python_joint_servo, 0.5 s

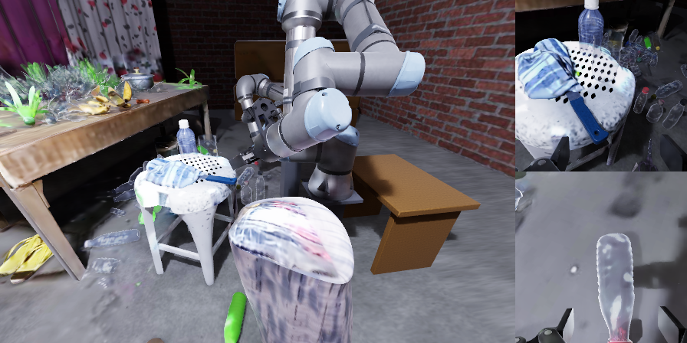R joints -144 -168 -129 61 84 9, 150 -707 93, 25 -51 -82, -90 -43 0, 83. L joints -13 -73 -135 -109 57 145, 303 288 518, 39 -72 -57, -84 -54 11, 87. Camera 353 847 778, -13 -87 -47, -99 15 0
right.servo_j([-2.507, -2.929, -2.244, 1.060, 1.470, 0.149])
right.gripper.move(0.083)
left.servo_j([-0.232, -1.271, -2.349, -1.909, 0.990, 2.531])
left.gripper.move(0.087)

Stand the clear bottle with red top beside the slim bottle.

right.servo_j([-2.529, -2.979, -2.157, 1.041, 1.478, 0.127])
right.gripper.move(0.082)
left.gripper.move(0.088)
